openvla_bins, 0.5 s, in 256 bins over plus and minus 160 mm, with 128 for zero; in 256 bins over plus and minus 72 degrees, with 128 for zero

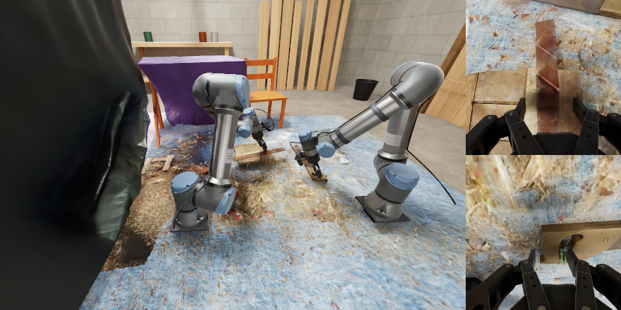R 536 120 1166, 44 78 45, 8 -54 84, 51. L 214 -45 1297, 39 69 60, 27 54 -80, 72. Camera 780, 0 -84 -54

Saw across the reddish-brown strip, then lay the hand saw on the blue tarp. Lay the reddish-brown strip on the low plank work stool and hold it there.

124 111 118 129 128 128 255 128 112 118 127 128 128 255
